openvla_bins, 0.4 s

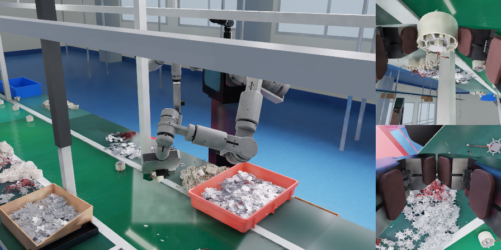R -59 20 2073, 1 94 33, 0 33 -94, 18. L -145 245 1687, -13 42 90, -98 7 -17, 49. Camera 889, 0 -94 -34

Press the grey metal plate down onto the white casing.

128 128 128 128 129 129 43 120 170 127 128 125 126 120
